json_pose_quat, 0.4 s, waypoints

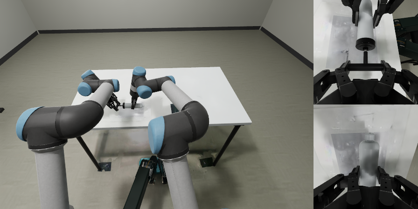R 697 174 71, 0 24 -97, -100 -1 0, 35. L 696 286 61, -17 -53 -83, -98 -1 20, 63. Camera -71 17 865, 70 -1 -72, -2 -100 0
{"right": {"position": [0.697, 0.174, 0.071], "rotation": [0.084, -0.704, 0.700, 0.085], "gripper": 0.035}, "left": {"position": [0.696, 0.286, 0.061], "rotation": [0.262, 0.698, -0.654, 0.127], "gripper": 0.063}}

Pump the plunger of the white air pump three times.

{"right": {"position": [0.696, 0.175, 0.071], "gripper": 0.000}, "left": {"position": [0.694, 0.329, 0.061], "rotation": [0.262, 0.699, -0.653, 0.128], "gripper": 0.023}}
